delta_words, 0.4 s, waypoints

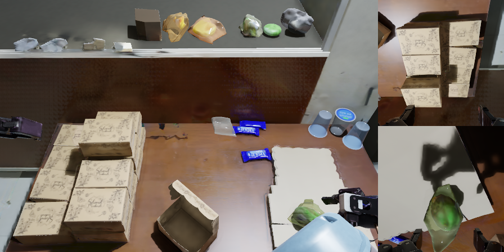R 354 745 360, -53 76 38, -58 0 -81, 74. L -353 437 379, 3 87 50, -100 1 3, 87. Camera 862, -1 74 68, 100 1 0

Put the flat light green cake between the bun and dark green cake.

R left 20 down 53 away 16 ccw 2 close 14 L open 1
